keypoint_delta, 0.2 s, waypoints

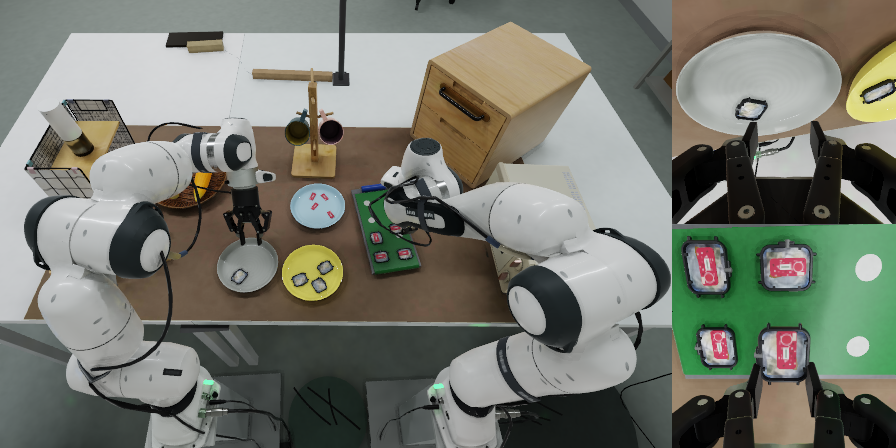R 222 956 597, 3 100 -2, -16 3 99, 37. L -235 947 535, 6 77 -64, 99 -15 -8, 48. Camera 1037, 1 85 53, 100 -2 0

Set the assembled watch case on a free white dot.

R517515503488501542499498468 L522510501467502488462497514
